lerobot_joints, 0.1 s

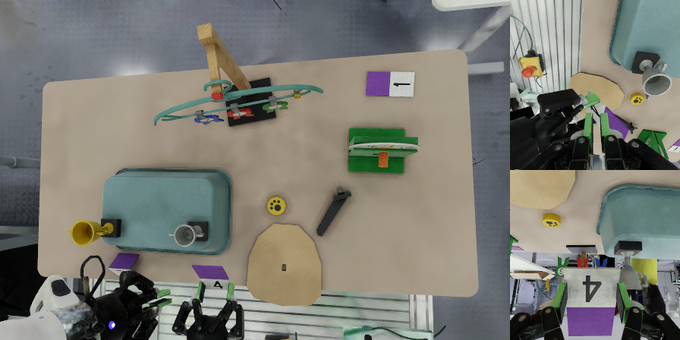R joints 40 -26 35 -147 -51 131 -74, 258 -2 185, 78 1 -62, -3 100 -2, 61. L joints -46 -35 0 -135 -12 111 -140, 258 75 277, -2 -26 -97, 98 17 -7, 11. Camera 467 -210 860, 5 19 -98, 1 -98 -19
{"right_j1.pos": 39.7, "right_j2.pos": -25.9, "right_j3.pos": 34.9, "right_j4.pos": -147.0, "right_j5.pos": -51.0, "right_j6.pos": 131.0, "right_j7.pos": -73.6, "right_grip.pos": 70, "left_j1.pos": -45.7, "left_j2.pos": -35.3, "left_j3.pos": -0.2, "left_j4.pos": -135.3, "left_j5.pos": -12.0, "left_j6.pos": 110.8, "left_j7.pos": -140.4, "left_grip.pos": 13}

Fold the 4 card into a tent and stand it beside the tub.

{"right_j1.pos": 39.1, "right_j2.pos": -23.3, "right_j3.pos": 36.8, "right_j4.pos": -144.2, "right_j5.pos": -52.7, "right_j6.pos": 128.6, "right_j7.pos": -75.7, "right_grip.pos": 24, "left_j1.pos": -45.7, "left_j2.pos": -35.3, "left_j3.pos": -0.2, "left_j4.pos": -135.3, "left_j5.pos": -12.0, "left_j6.pos": 110.8, "left_j7.pos": -140.4, "left_grip.pos": 13}
